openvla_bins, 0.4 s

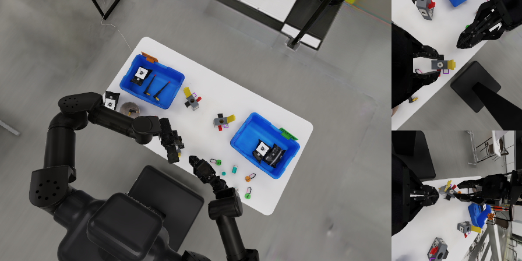R -20 145 1022, -50 -39 77, 74 -66 14, 0. L -110 83 1032, 5 35 94, -96 26 -4, 40. Camera 1152, 0 -17 -98

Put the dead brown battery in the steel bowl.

128 128 128 128 128 128 0 128 130 141 129 126 128 98
